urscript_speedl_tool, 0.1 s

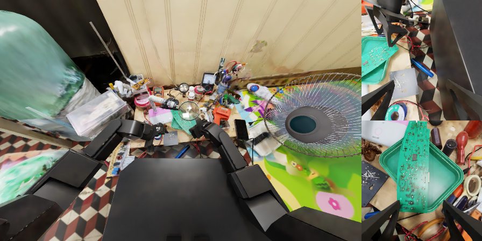R 86 583 283, -37 79 49, 79 -1 61, 73. L -84 512 172, 70 71 -5, -8 0 -100, 92. Base. Camera 646, 0 87 50, 100 0 0

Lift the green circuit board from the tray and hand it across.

speedl(in_tool([0.048, -0.092, 0.048, 0.02, 0.07, 0.09]), a=5) # right
rq_move(41) # right
speedl(in_tool([0.000, 0.000, 0.000, 0.00, 0.00, 0.00]), a=5) # left
rq_move(21) # left
set_base([0.000, 0.000, 0.00])
